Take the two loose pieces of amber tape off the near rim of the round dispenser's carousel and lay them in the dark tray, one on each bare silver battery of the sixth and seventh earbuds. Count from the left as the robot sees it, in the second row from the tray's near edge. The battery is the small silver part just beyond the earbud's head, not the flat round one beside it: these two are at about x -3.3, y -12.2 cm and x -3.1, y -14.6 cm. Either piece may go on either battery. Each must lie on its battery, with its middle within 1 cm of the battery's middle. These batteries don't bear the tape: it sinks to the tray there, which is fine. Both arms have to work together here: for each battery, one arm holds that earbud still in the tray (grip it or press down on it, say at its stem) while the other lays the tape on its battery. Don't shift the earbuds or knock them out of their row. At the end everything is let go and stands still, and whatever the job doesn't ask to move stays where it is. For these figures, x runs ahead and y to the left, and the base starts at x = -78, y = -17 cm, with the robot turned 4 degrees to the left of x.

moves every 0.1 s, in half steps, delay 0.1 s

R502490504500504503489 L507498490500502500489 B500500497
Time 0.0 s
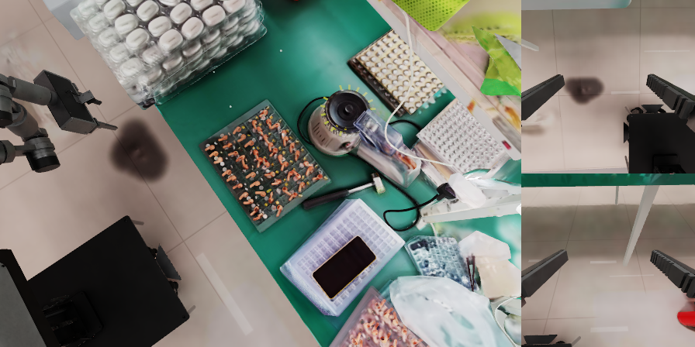C577 R485725169567559545555500417092e390709087 L383714343527595517557499418092e340704320 E500534

R505478513502506504489 L511496481500502500489
R508472516504506505500 L512496479500500497500
R510472514504506505500 L514496480
R508472516502506504500 L512496479501502498500
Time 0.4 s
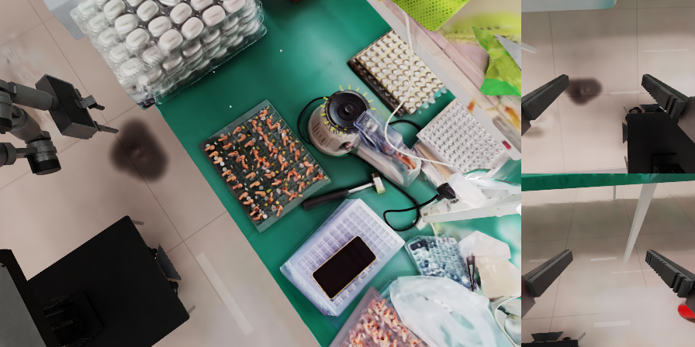C577 R486723170566562542552503415081e395713093 L385714339528595517555499417081e342705318 E500534

R507474515502506504500 L512494479e503498502
R508472513504506505500 L512496479498502499500e505496503
R506478512502504504500 L510498485
R507478515502504501489 L510496485501500498490
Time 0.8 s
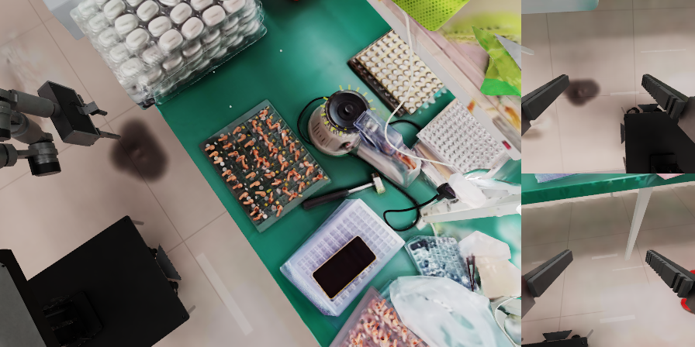C577 R487718172564565540548507412081e406720105 L388713334529594517554498416081e344704317 E500534

R508476516502506504489 L511496481501500498490
R510474517504508505500 L512496479
R510472517504508505500 L515496479498502499500
R508474516502506504500 L515496479e504496505
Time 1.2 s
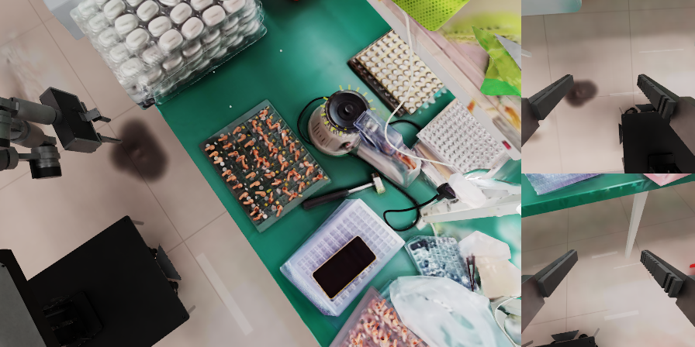C577 R489714174564568537541510410070e420722120 L391712329530594516552498415072e347704315 E500534

R508474516502506504500 L512496479500502497500e501496508
R510474517502506504500 L511496481
R508478513503506502500 L510498485
R507480515503506502490 L510498485500500500489
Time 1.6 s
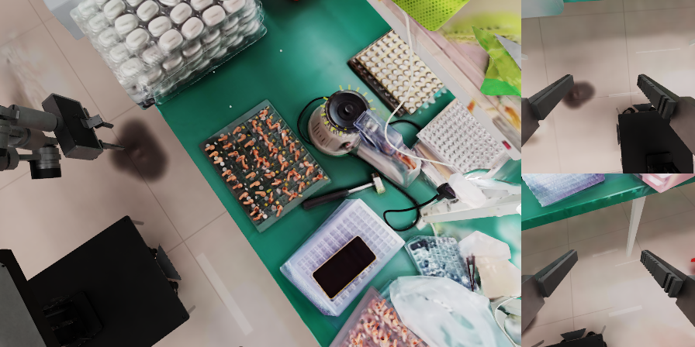C577 R490709177563570535537513408070e432721132 L394711324532593516550497414072e348703314 E500534

R508478516502506504490e556480539 L513496482501502498489
R510476517502506504500e560474540 L512496479e504496505
R510476517502506504500 L513496478498502499500e505494506
R510476517501508506500 L514496480
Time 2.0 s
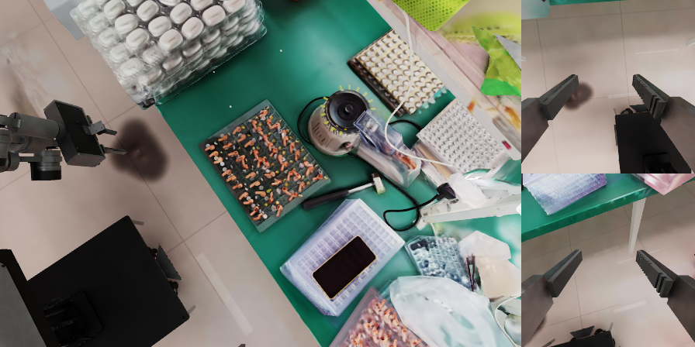C577 R491706180561572533532516407060e441717141 L397710320533593516550497413061e350703313 E500534

R510476517501508506500 L514498480501500498500
R510476517502506504500 L514498480501502498500
R508482513503504502500 L510498485
R507482515503506502489 L510498485500500500489
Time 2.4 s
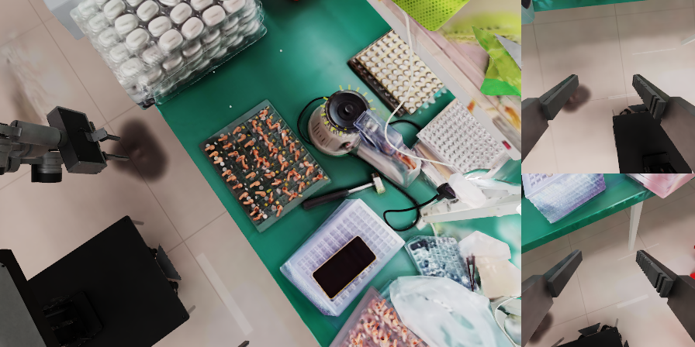C577 R493702183558575531526519405060e450711149 L400709315535593515547497412061e352702312 E500534

R509480519502508504489 L511498481501500498489e503492510
R511480520502508504500 L513496478500502497500e502492514
R510480517502506504500 L514496480
R510478517501506506500 L514498480
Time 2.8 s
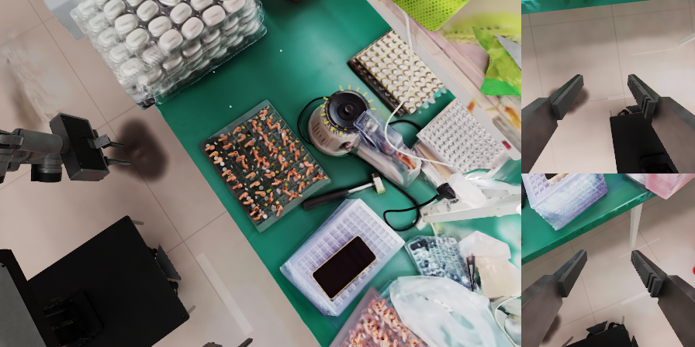C577 R494699187557577529520521404049e454707155 L402709310536592515546497411050e354701312 E500534

R509478519501508506500 L515498479501502498500
R509478519502508504500 L514496480
R508484513503506502500 L510498485e503492510
R508484513503506502489e498484530 L510498485498500499490e502492514
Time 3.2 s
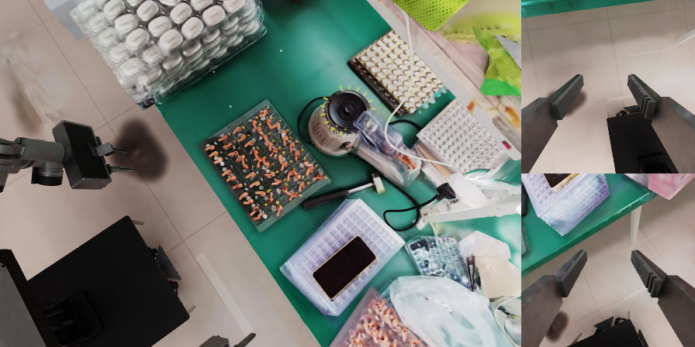C577 R495696190554580527514523404049e457701161 L405708305538592515544496410050e356700310 E500534

R509482519502506504489e498478538 L513498482501502498490
R509482521501506506500 L514498480
R509482519501508506500 L514498480498502499500
R509480519502508504500 L515498479
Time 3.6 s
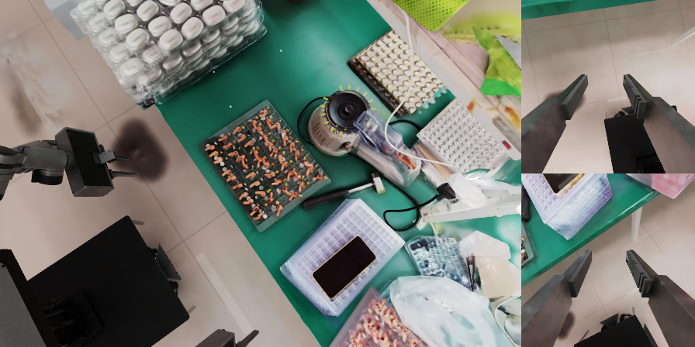C577 R497693194551582525508525403038e457697167 L408708301539591514542496409040e358699310 E500534

R511480520502506504500 L514498480501502498500
R509480519502508504500e492476536 L514498480e508492503
R508484513502506504500e486482534 L510498485e505492506
R508486516502506504490 L510498485500502500489
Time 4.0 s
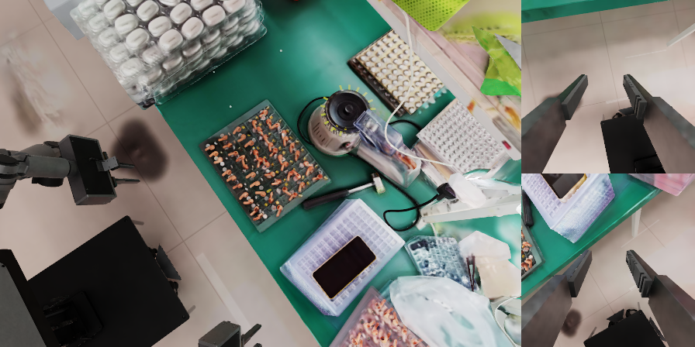C577 R497690198548585524502526403038e458693173 L411707296540590514541496409040e360698308 E500534

R509484519502508504490 L514500480500502497489
R511482520502506504500 L514500480
R511482520502506504500 L514498480
R511482520502508504500e483474535 L515498479500502500500
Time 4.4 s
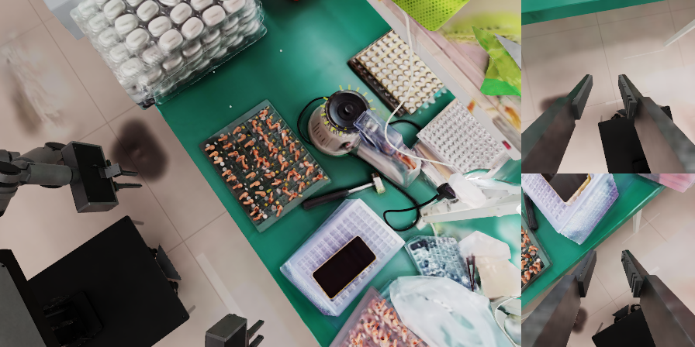C577 R499688202545586523496527404028e457688178 L414707291541590513539496408029e361697307 E500534

R511482520502508504500e480474539 L515498479
R508482520502508504500 L514498480500502497500
R507484515500506503500 L510498485
R508486516500506503493 L510500485500500500490
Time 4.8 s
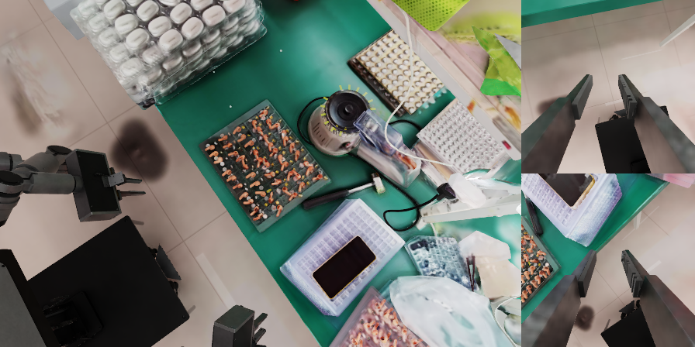C577 R500685206542588521490528405028e454683184 L417706286543589513537495407029e364696304 E500534

R512484518502508504493e486474527 L514500480500500500489
R511482520502506504500e484472530 L514500480
R509484521502506504500 L514500480501502498500
R511484520502508504500 L515498479e506504475
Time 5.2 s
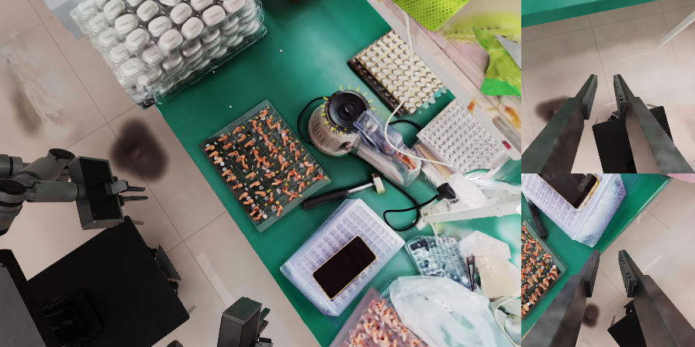C577 R502683210539590520484528405021e452679188 L419706281544589512535495407018e365695301 E500534

R511482520502508504500 L514498480e506504470
R511484520502508504500 L513500478498500499500
R508486516502506504500 L510502485
R510486514502506504500e482470515 L510502485500502500500
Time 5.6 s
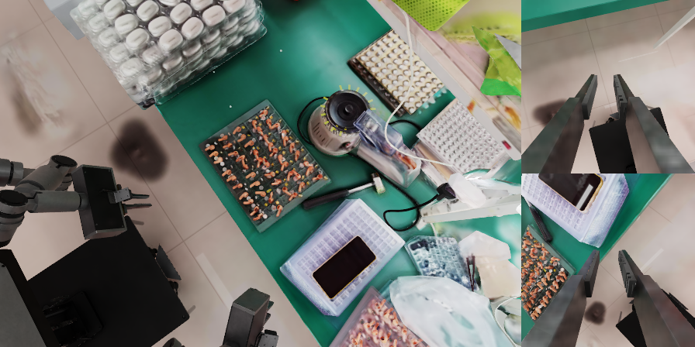C577 R503681214535591519477529407021e452674191 L423705276546588512534495406018e367695296 E500534

R511484520502508504500e480464515 L513498482
R509484521501506506500 L514498480500502500500e485494472
R512482521501506506500 L514498480e483498466
R512482521502508504500 L513500478498500499500
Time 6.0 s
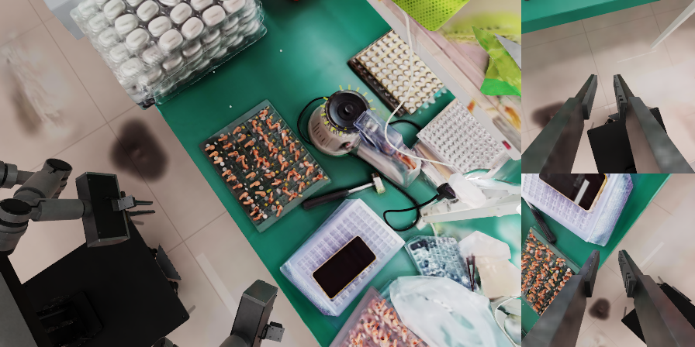C577 R505680218531593519471528409021e450668193 L426705272547588511532495405018e364693293 E500534

R511482520502508504500 L514498480
R511484520502508504500 L514498480501502498500
R510486517 L509498487e485500465
R510486517500506503500 L511500488e482502456
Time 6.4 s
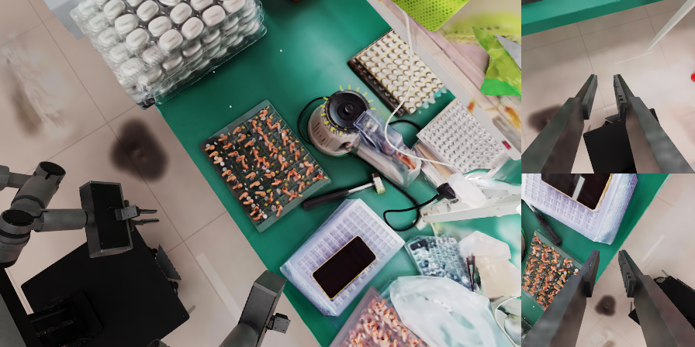C577 R506678223528594519465529411021e449661193 L429704266549587510529495404018e362690290 E500534

R513488516501508506500e516472492 L512502479497500500500
R512486521502506504500e512468494 L512500479
R515486520502508504500 L514500480501500498500e480486469
R512486521502508504500 L514498480501502498500e474488460
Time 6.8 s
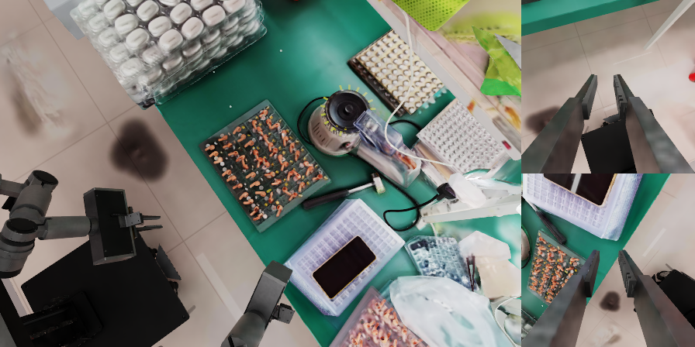C577 R508677227524595519459527413021e452656191 L432704262549586510529495404018e358688284 E500534

R511486522502506504500 L512500479
R512486521501508506500 L514500480500500500500
R511488515500506503500 L510500485e481490467
R511492515502506501500 L509500487500502500500e477492457
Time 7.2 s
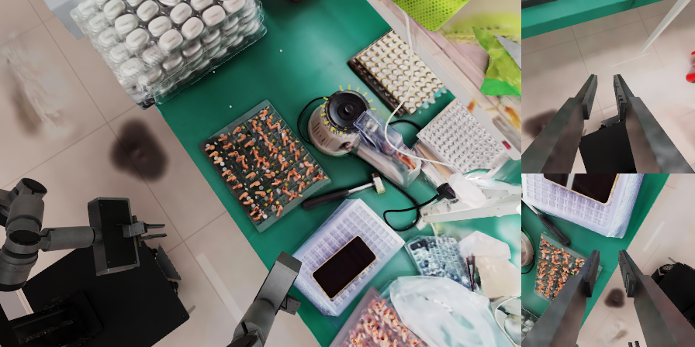C577 R509676232520596519453526415021e452649191 L435704257551586509526495404018e354685278 E500534

R513498519502508504500e513474492 L511504481
R515496520501508506500e513468492 L512502479500500500500
R513498519501506506500 L514502480e479480468
R512498521502506504500 L513502482500502500500e476480458
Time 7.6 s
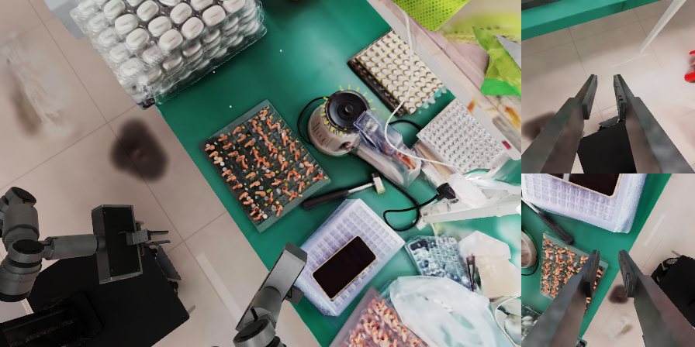C577 R510677236517597518449525418021e454645190 L437704253552585509525495403018e351682273 E500534

R515498520502508504500 L511502478
R513496519502508504500 L511502481500500500500
R512494514500506503500 L509500487
R510496507 L508502489500502500500e481486465
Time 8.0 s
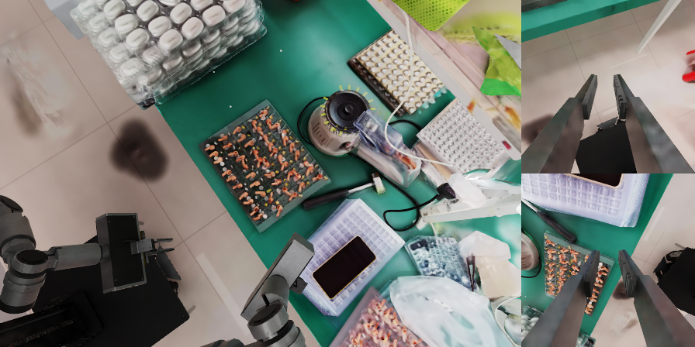C577 R511678241513597519444523421021e454638190 L440704248553585509524495403018e348677267 E500534

R508494503 L509502487e483496454
R507496500 L506506485
R507496500 L505506489500500500500
R507496500 L506506492
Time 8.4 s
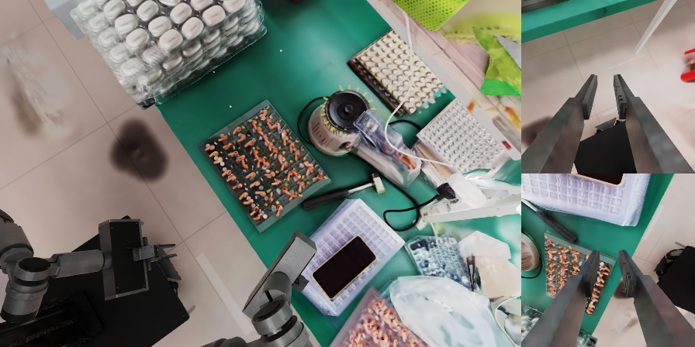C577 R512678242513597519443523421021e454636190 L442703244553584508522495403018e346674260 E500534

R507496500 L506504492e494498477
R507496500 L505504493500500500500e492498473
R507496500 L505506493
R507496500 L503506495
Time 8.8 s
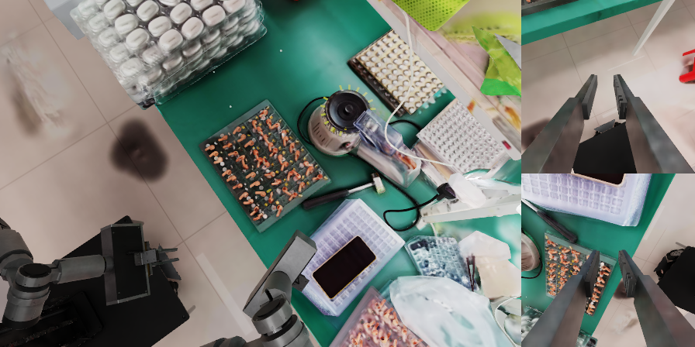C577 R512678242513597519443523421021e454636190 L444703242554584508521495402018e345673257 E500534

R507496500 L503504495499500502500
R507494500 L502504497
R507494500 L502504497e494500484
R507494500 L502506497500500500500e491502481
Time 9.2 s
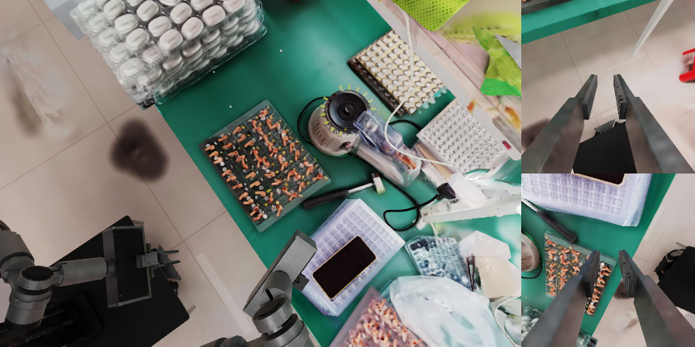C577 R512679242513597519443523421021e454636190 L445703240554584508521495402018e345673255 E500534

R507494500 L500506497
R507496500 L500506500
R507496500 L501506498
R506494499 L501504498
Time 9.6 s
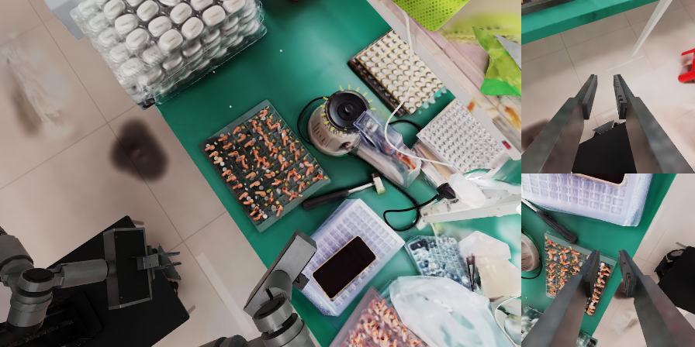C577 R512679243513597519443523421021e454636190 L445703239555583507521495402018e345672253 E500534

R506494499 L501504498
R507494500 L501506498500500500500
R507494500 L500506500
R507494500e508504496 L500506500e496500488
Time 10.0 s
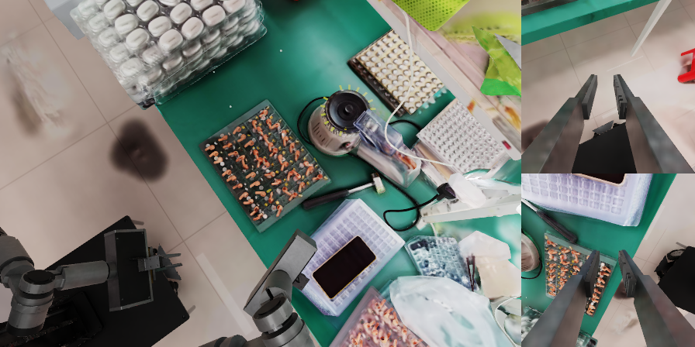C577 R512679243513597519443523421021e455636189 L446703239555583507520495402018e345672253 E500534

R507494500e508504496 L501506498e498500486
R508496499 L502504497
R507496500 L501504498
R506494499 L500506500
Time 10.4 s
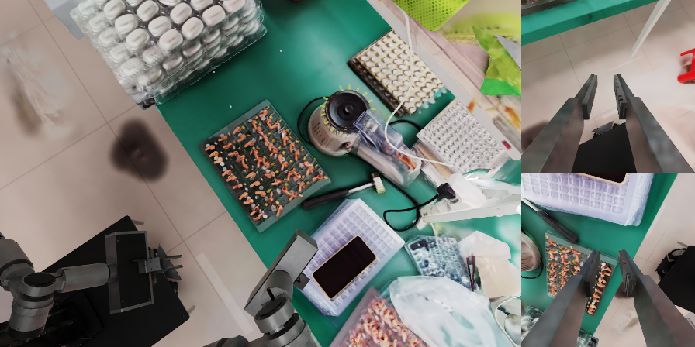C577 R513679243512597520442523422021e455636189 L446703238555583507520495402018e345671251 E500534

R506494499 L499506502
R507494500 L498506503
R507494500 L498506503
R506492499 L498506503
R506494499 L498506503
R508494499 L498506503
R508492499
R506494499
R506494499
R507494500
R507494500
R506494499
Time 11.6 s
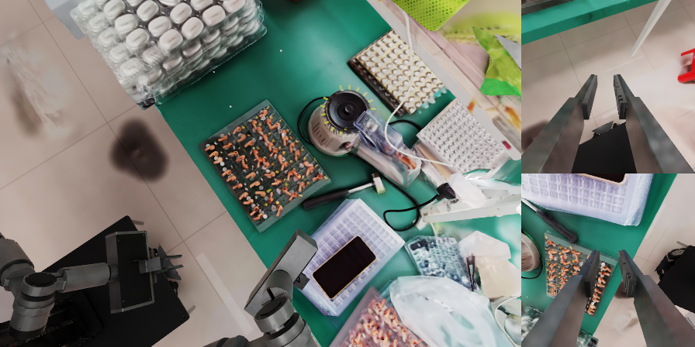C577 R512679243512597519442523422021e456636189 L447704238555583507520495402018e345671251 E500534

R506494499
R507494500 B504497504
R507492500 B508494508
R506494499 B512492511
R506494499 B515490511
R507492500 B515489513
R507494500 B515489513
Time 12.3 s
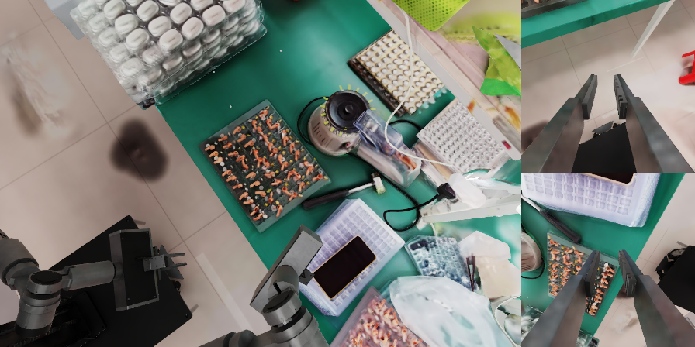C577 R515679246512597520444523421021e459636191 L449704239555583508522495403018e347671251 E500534

R508494499 B515489513
R507494498 B515489513
R506494499 B515489513
R507494500 B515489513
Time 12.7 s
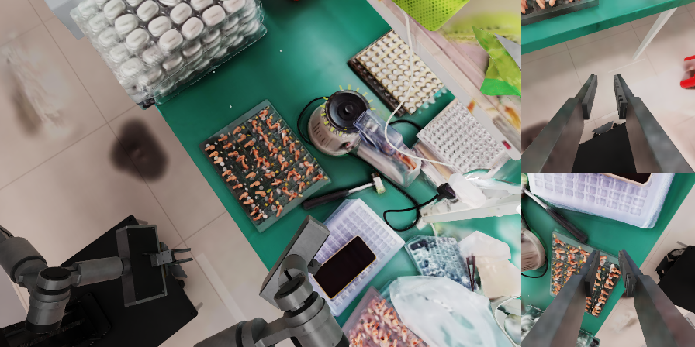C577 R519679250511597520446523419021e464636194 L453704242555583510524495403018e351671251 E500534

R507494501 B515489513
R506492499 B515489513
R506494499 B515489513
R507494501 B515489513
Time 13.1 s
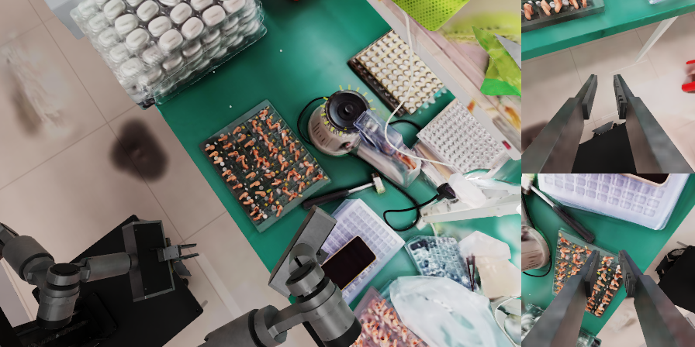C577 R522679255511597520448523418021e469636197 L456704245554583511527495404018e354671251 E500534

R507492501 B515489514
R506494499 B515489513
R506494500 B515489513
R507494501 B515489513
